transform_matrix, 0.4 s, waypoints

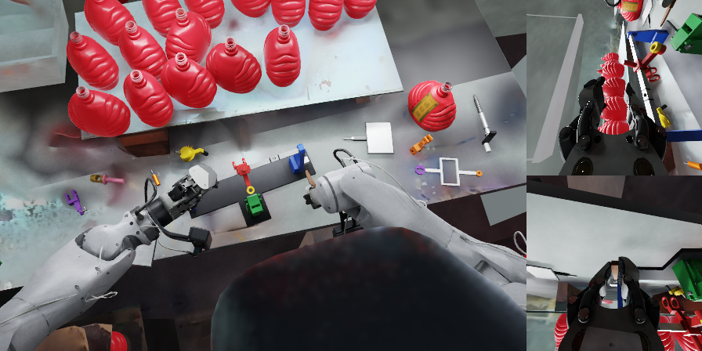R 404 -169 40, 23 2 -97, -11 99 0, 12. L 460 70 192, 39 -92 -6, -8 3 -100, 31. Camera 163 35 1042, 31 -8 -95, -26 -97 0
right matrix: -0.967 -0.114 0.230 0.404 -0.111 0.993 0.024 -0.169 -0.231 -0.003 -0.973 0.040; gripper: 0.012
left matrix: -0.918 -0.085 0.388 0.460 -0.391 0.029 -0.920 0.070 0.067 -0.996 -0.060 0.192; gripper: 0.031

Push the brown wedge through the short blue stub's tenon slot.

right matrix: -0.967 -0.116 0.227 0.415 -0.112 0.993 0.029 -0.166 -0.229 0.003 -0.974 0.041; gripper: 0.000
left matrix: -0.918 -0.084 0.388 0.460 -0.391 0.029 -0.920 0.070 0.067 -0.996 -0.059 0.192; gripper: 0.032
